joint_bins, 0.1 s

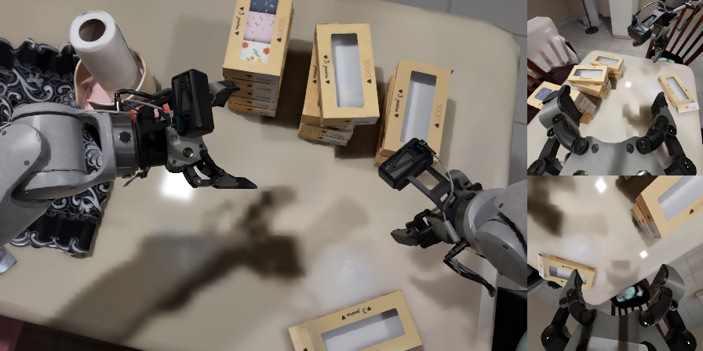R joints 59 -83 -87 -114 37 -12 5, 406 -197 169, 22 21 -95, 79 -61 5, 120. L joints 62 -37 -61 -114 35 -31 -23, 422 78 288, 39 -87 -30, -92 -38 -8, 120. Camera 227 14 884, 24 5 -97, 22 -98 0

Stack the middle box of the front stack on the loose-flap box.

129 129 126 122 112 128 119 255 128 128 128 128 128 128 128 255
